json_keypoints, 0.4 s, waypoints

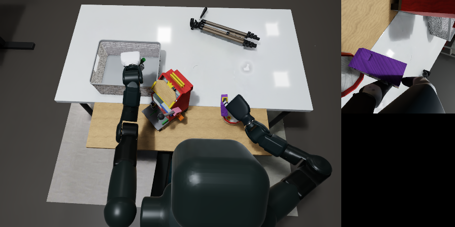R 494 -186 177, 62 41 -67, 43 53 73, 9, tips -32 67 212, -23 95 205, -28 67 143, -46 80 131, -69 90 130. L 666 227 251, 53 -19 -83, 79 45 41, 17, tips 8 75 217, 2 113 213, 16 73 152, 34 84 140, 58 94 142. Camera 22 49 1137, 39 3 -92, 3 -100 -1
{"right": {"points": [419.7, -234.4, 257.4, 488.2, -193.3, 166.8, 500.6, -178.0, 187.6], "thumb": [-31.6, 67.2, 212.2], "index": [-22.8, 94.6, 205.4], "middle": [-27.9, 66.7, 143.1], "ring": [-45.7, 79.9, 130.7], "little": [-69.2, 89.8, 130.0]}, "left": {"points": [602.6, 249.1, 350.0, 680.7, 235.0, 258.2, 651.5, 218.4, 243.2], "thumb": [8.4, 74.5, 217.5], "index": [2.3, 112.9, 213.3], "middle": [15.7, 73.0, 152.5], "ring": [34.1, 84.2, 140.4], "little": [58.2, 94.3, 142.3]}}

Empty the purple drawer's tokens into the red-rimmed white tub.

{"right": {"points": [413.8, -291.8, 231.3, 486.6, -226.1, 161.3, 495.1, -220.4, 178.4], "thumb": [-31.6, 67.0, 212.3], "index": [-22.8, 94.7, 205.4]}, "left": {"points": [602.7, 249.6, 349.2, 674.1, 232.3, 253.8, 658.2, 223.3, 245.6], "thumb": [8.1, 74.1, 217.6], "index": [2.3, 113.1, 213.3], "little": [58.1, 94.3, 142.2]}}
